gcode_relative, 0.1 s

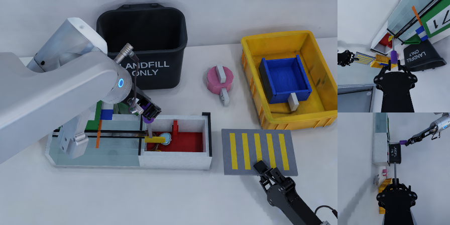R 453 -202 102, 85 53 0, 0 0 100, 6. L 554 1 182, 30 -33 -89, 77 64 1, 21. Camera 203 -19 744, 51 -2 -86, -4 -100 0

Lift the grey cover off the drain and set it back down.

T1 G91 G1 X-0.4 Y-0.1 Z0.3 A0.0 B0.0 C0.0 S0.0
T2 G91 G1 X0.1 Y-0.4 Z0.0 A0.0 B0.0 C0.0 S0.0
